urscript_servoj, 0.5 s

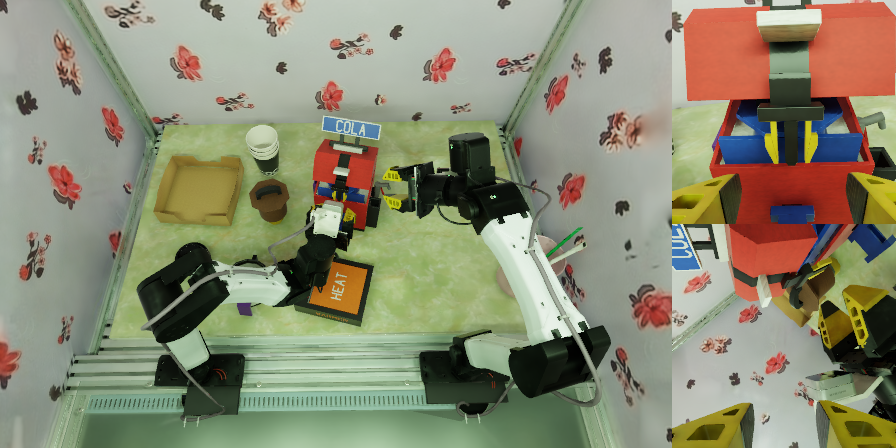R joints 14 71 75 -44 -38 98, 299 -122 323, 43 74 -51, -71 -7 -70, 31. L joints -59 99 43 47 -44 -7, 331 -12 184, 96 -25 -13, -25 -97 1, 55. Camera -158 -15 985, 49 0 -87, -1 -100 -1
servoj([0.2380, 1.2388, 1.3114, -0.7709, -0.6599, 1.7066]) # right
rq_move(171) # right
servoj([-1.0219, 1.7322, 0.7526, 0.8134, -0.7642, -0.1273]) # left
rq_move(104) # left

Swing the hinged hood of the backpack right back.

servoj([0.2331, 1.2066, 1.2859, -0.7866, -0.6896, 1.6889]) # right
rq_move(172) # right
servoj([-1.0219, 1.7399, 0.7526, 0.8134, -0.7642, -0.1273]) # left
rq_move(103) # left
